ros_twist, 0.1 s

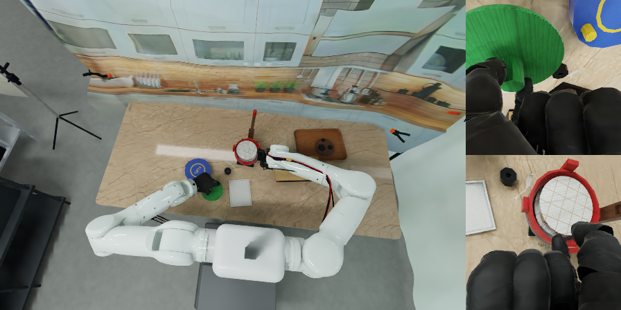R 481 -50 190, 62 66 -43, 23 37 90, 14, tips -23 -120 185, -7 -146 194, -24 -119 108, -11 -113 98, 0 -120 88. L 298 176 101, -14 -21 -97, 88 -48 -2, 20, tips -38 137 200, -30 159 192, -32 128 106, -16 126 95, -5 130 83. Camera -38 54 1332, 40 2 -92, 9 -100 1

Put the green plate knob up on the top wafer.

right_twist: {linear: {x: 0.000, y: -0.006, z: 0.016}, angular: {x: -0.06, y: -0.07, z: 0.47}}
right_gripper: {position: 0.016}
right_thumb: {thumb_x: 0.000, thumb_y: 0.000, thumb_z: 0.000}
right_index: {index_x: 0.000, index_y: 0.000, index_z: 0.000}
right_middle: {middle_x: 0.000, middle_y: 0.000, middle_z: 0.000}
right_ring: {ring_x: 0.000, ring_y: 0.000, ring_z: 0.000}
right_little: {little_x: 0.000, little_y: 0.000, little_z: 0.000}
left_twist: {linear: {x: 0.097, y: -0.065, z: 0.088}, angular: {x: 0.00, y: 0.00, z: 0.00}}
left_gripper: {position: 0.007}
left_thumb: {thumb_x: 0.000, thumb_y: 0.000, thumb_z: 0.000}
left_index: {index_x: 0.000, index_y: 0.000, index_z: 0.000}
left_middle: {middle_x: 0.000, middle_y: 0.000, middle_z: 0.000}
left_ring: {ring_x: 0.000, ring_y: 0.000, ring_z: 0.000}
left_little: {little_x: 0.000, little_y: 0.000, little_z: 0.000}
